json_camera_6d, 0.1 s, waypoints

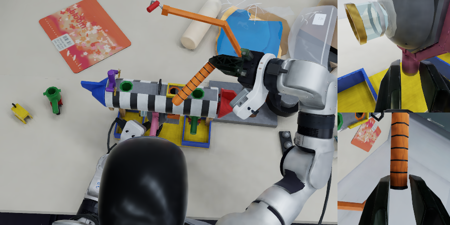R 92 -95 690, -79 -24 56, -50 -25 -83, 19. L -30 30 943, 63 -61 48, 77 56 -30, 18. Camera 893, 0 -50 -87
{"right": {"position": [0.092, -0.095, 0.690], "rotation": [-0.340, 0.937, -0.081, -0.504, -0.254, -0.825], "gripper": 0.019}, "left": {"position": [-0.030, 0.030, 0.943], "rotation": [0.085, -0.561, -0.823, 0.769, 0.562, -0.304], "gripper": 0.018}}

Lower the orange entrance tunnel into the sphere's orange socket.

{"right": {"position": [0.076, -0.101, 0.692], "rotation": [-0.242, 0.968, 0.068, -0.614, -0.098, -0.783], "gripper": 0.012}, "left": {"position": [-0.030, 0.031, 0.942], "rotation": [0.079, -0.570, -0.818, 0.770, 0.556, -0.313], "gripper": 0.015}}
